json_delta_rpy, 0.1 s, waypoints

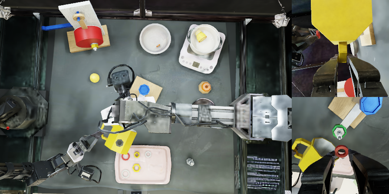R 5 19 197, 0 -1 -100, 28 -96 1, 22. L -66 134 122, 57 -82 -5, 6 9 -99, 13. Camera 3 -17 860, 9 -1 -100, 3 -100 1

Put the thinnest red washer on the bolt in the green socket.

{"right": {"position": {"x": 1.7, "y": 1.9, "z": -6.4}, "rotation": {"roll": 0.4, "pitch": -0.1, "yaw": -1.0}, "grip": 0.00}, "left": {"position": {"x": -0.6, "y": -0.2, "z": -0.2}, "rotation": {"roll": -0.2, "pitch": 0.2, "yaw": 0.2}, "grip": 0.00}}
